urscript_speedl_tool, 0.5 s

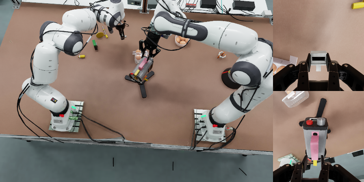R 66 947 585, -27 88 -40, 84 1 -54, 36. L -103 1171 916, 4 100 0, -26 1 97, 36. Camera 1276, 1 93 36, 100 -1 0

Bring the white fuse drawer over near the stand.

speedl(in_tool([0.000, 0.000, 0.000, 0.00, 0.00, 0.00]), a=5) # right
rq_move(150) # right
speedl(in_tool([-0.095, 0.003, 0.046, 0.01, 0.00, 0.37]), a=5) # left
rq_move(254) # left
